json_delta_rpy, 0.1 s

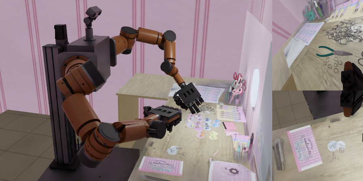R 489 -218 115, -16 15 -98, -89 -44 8, 51, tips -96 -73 150, -104 -125 153, -80 -143 151, -37 -90 44, -19 -109 35. L 669 285 20, 15 56 -82, 91 -41 -11, 51, tips -96 74 149, -102 119 141, -80 145 150, -37 91 42, -18 109 34. Base. Camera 583 -1639 856, -15 93 -34, 99 16 0

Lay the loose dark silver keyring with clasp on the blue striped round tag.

{"right": {"grip": 0.33}, "left": {"position": {"x": -0.9, "y": -0.3, "z": -0.4}, "rotation": {"roll": -0.2, "pitch": 0.1, "yaw": 1.4}, "grip": 0.33, "index": {"index_x": 0.2, "index_y": -0.6, "index_z": -0.9}}}
